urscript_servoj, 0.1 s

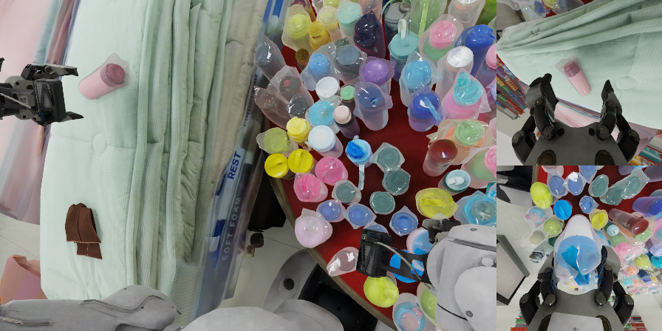R joints 55 -46 -34 -116 17 -42 71, 333 -157 353, -1 9 -100, 97 22 2, 78. L joints 88 76 -40 -77 56 -35 70, 358 553 589, 46 -3 -89, -89 -5 -46, 84. Camera 359 -92 977, -1 47 -88, 37 -82 -44
servoj([0.9575, -0.7964, -0.5943, -2.0189, 0.3029, -0.7269, 1.2323]) # right
rq_move(90) # right
servoj([1.5439, 1.3295, -0.7031, -1.3402, 0.9837, -0.6157, 1.2160]) # left
rq_move(77) # left

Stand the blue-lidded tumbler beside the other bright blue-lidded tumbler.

servoj([0.9553, -0.7896, -0.6359, -2.0568, 0.2218, -0.7647, 1.2140]) # right
rq_move(153) # right
servoj([1.5955, 1.2949, -0.6691, -1.2535, 0.9301, -0.7569, 1.2110]) # left
rq_move(78) # left
